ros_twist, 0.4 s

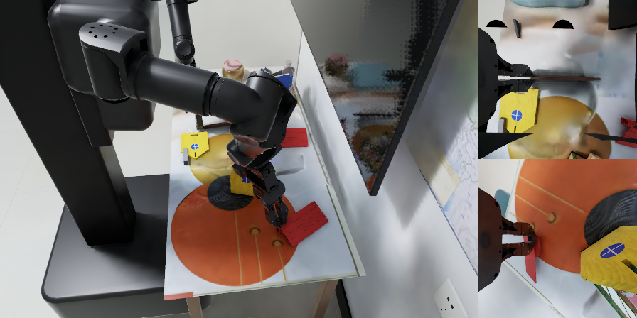R 388 -227 53, 27 -15 -95, 82 55 15, 15. L 137 312 18, -1 1 -100, 14 -99 -1, 4. Camera 194 -895 1032, 7 70 -71, 100 -9 0

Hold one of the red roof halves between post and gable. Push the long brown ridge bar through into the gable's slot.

right_twist: {linear: {x: -0.003, y: 0.002, z: 0.061}, angular: {x: 0.00, y: 0.00, z: 0.00}}
right_gripper: {position: 0.000}
left_twist: {linear: {x: 0.000, y: -0.001, z: 0.060}, angular: {x: 0.00, y: 0.00, z: -0.01}}
left_gripper: {position: 0.000}
